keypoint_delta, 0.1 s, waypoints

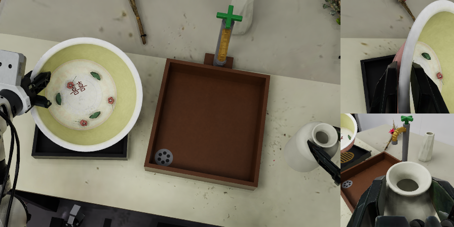R 271 703 211, -56 27 79, 82 2 57, 45. L -250 739 351, 32 55 77, 95 -17 -27, 12. Camera 941, 0 94 34, 100 0 0

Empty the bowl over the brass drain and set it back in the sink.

R500500501521501514474499482 L508488494453472535476452529
